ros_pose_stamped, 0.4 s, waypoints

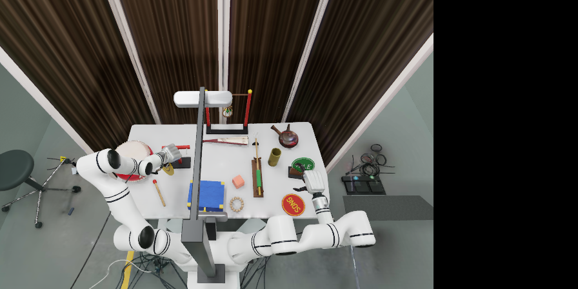R 335 -391 219, 43 64 -63, 85 -6 52, 105, tips -16 70 141, -23 160 145, -23 74 84, -38 78 71, -54 82 61. L 399 225 226, -13 32 -94, 72 -62 -31, 4, tips -7 96 107, 11 104 142, 15 79 82, 32 81 74, 49 84 68. Camera -158 -37 1309, 53 2 -85, 1 -100 -2
right_pose: {position: {x: 0.3350, y: -0.3910, z: 0.2194}, orientation: {x: -0.590, y: -0.685, z: -0.424, w: 0.051}}
right_gripper: {position: 0.1050}
right_thumb: {thumb_x: -0.0164, thumb_y: 0.0701, thumb_z: 0.1412}
right_index: {index_x: -0.0229, index_y: 0.1604, index_z: 0.1447}
right_middle: {middle_x: -0.0234, middle_y: 0.0736, middle_z: 0.0844}
right_ring: {ring_x: -0.0376, ring_y: 0.0780, ring_z: 0.0707}
right_little: {little_x: -0.0541, little_y: 0.0823, little_z: 0.0609}
left_pose: {position: {x: 0.3994, y: 0.2247, z: 0.2263}, orientation: {x: -0.899, y: -0.402, z: -0.007, w: 0.176}}
left_gripper: {position: 0.0039}
left_thumb: {thumb_x: -0.0071, thumb_y: 0.0962, thumb_z: 0.1068}
left_index: {index_x: 0.0109, index_y: 0.1035, index_z: 0.1418}
left_middle: {middle_x: 0.0151, middle_y: 0.0795, middle_z: 0.0824}
left_ring: {ring_x: 0.0321, ring_y: 0.0809, ring_z: 0.0745}
left_little: {little_x: 0.0491, little_y: 0.0843, little_z: 0.0676}

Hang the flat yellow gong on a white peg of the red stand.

left_pose: {position: {x: 0.4296, y: 0.1655, z: 0.2215}, orientation: {x: -0.839, y: -0.534, z: 0.100, w: 0.040}}
left_gripper: {position: 0.0000}
left_index: {index_x: 0.0109, index_y: 0.1034, index_z: 0.1417}
